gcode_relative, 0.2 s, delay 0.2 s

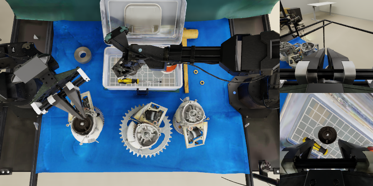R 102 48 67, 16 10 -98, 57 -82 0, 62. L -111 166 300, -76 -63 -16, -64 77 0, 0. Camera -156 9 784, 21 0 -98, 0 -100 0

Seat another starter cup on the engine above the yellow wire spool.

T1 G91 G1 X0.1 Y0.0 Z-1.1 A0.0 B0.0 C0.0 S62.8
T2 G91 G1 X-0.1 Y0.0 Z0.6
